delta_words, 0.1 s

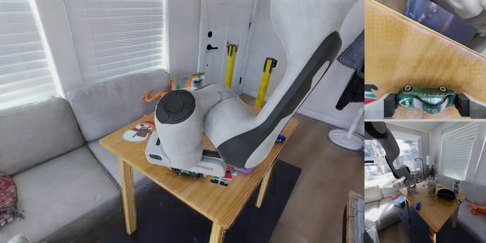R 21 414 429, 11 91 41, -97 0 26, 73. Camera 431, 1 52 86, 100 -1 0

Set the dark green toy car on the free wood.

R right 2 up 2 tipaway 0 open 5
